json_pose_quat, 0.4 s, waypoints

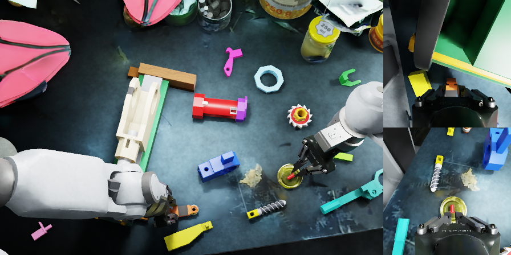R 318 -270 19, -13 40 -91, 96 28 -1, 9. L 298 23 18, -3 -26 -96, 99 -12 0, 23. Camera 91 33 1278, 30 -7 -95, -23 -97 0
{"right": {"position": [0.318, -0.270, 0.019], "rotation": [0.176, -0.587, -0.780, -0.125], "gripper": 0.009}, "left": {"position": [0.298, 0.023, 0.018], "rotation": [0.090, 0.741, 0.658, -0.099], "gripper": 0.023}}

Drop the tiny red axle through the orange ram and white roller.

{"right": {"position": [0.322, -0.272, 0.071], "rotation": [0.174, -0.587, -0.780, -0.129], "gripper": 0.000}, "left": {"gripper": 0.000}}
